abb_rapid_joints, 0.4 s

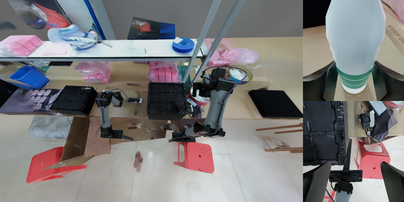R joints -14 87 114 -90 -6 -12, 272 -408 1168, 46 -2 -89, -2 -100 1, 87. L joints -3 137 52 72 -73 -13, 423 489 854, 33 94 -6, 94 -33 2, 56. Camera -83 -80 1740, 46 5 -88, 5 -100 -4
T_ROB_R: MoveAbsJ [-14.3,87.3,114.2,-90.1,-5.7,-11.9], vmax, fine, tool0;
T_ROB_R: g_MoveTo 86.6;
T_ROB_L: MoveAbsJ [-2.7,136.6,52.1,71.9,-73.1,-13.4], vmax, fine, tool0;
T_ROB_L: g_MoveTo 55.8;

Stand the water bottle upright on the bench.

T_ROB_R: g_MoveTo 86.9;
T_ROB_L: MoveAbsJ [-3.0,136.1,52.2,69.0,-72.6,-13.6], vmax, fine, tool0;
T_ROB_L: g_MoveTo 21.7;
